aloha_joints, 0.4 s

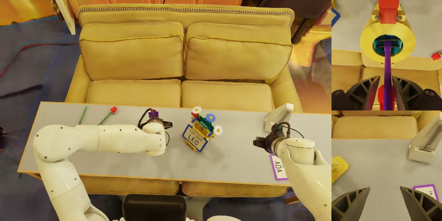R joints -67 37 56 -117 123 40 -6, 386 -434 469, 50 -1 -87, -2 -100 0, 44. L joints -28 -63 28 -116 18 11 -68, 485 45 434, 60 7 -80, -13 99 -1, 20. Camera 12 -34 1450, 46 2 -89, 4 -100 -1
[-0.481, -1.104, 0.490, -2.016, 0.318, 0.191, -1.193, 0.24, -1.171, 0.640, 0.969, -2.046, 2.145, 0.701, -0.108, 0.51]

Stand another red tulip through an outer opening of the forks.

[-0.494, -1.100, 0.478, -2.030, 0.300, 0.187, -1.207, 0.24, -1.171, 0.640, 0.969, -2.046, 2.145, 0.701, -0.108, 0.52]
